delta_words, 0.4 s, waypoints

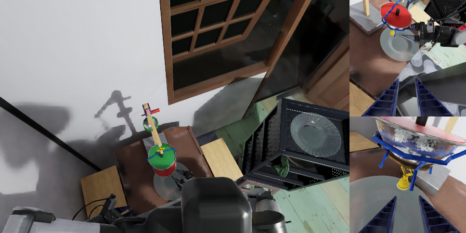R -21 1263 266, -80 26 54, 48 -26 84, 40. L -221 1057 61, 60 64 47, 79 -37 -49, 30. Camera 1342, -1 89 46, 100 1 0

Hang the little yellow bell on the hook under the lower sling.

R right 38 up 13 near 27 tipaway 0 open 1 L right 0 tipaway 0 close 1
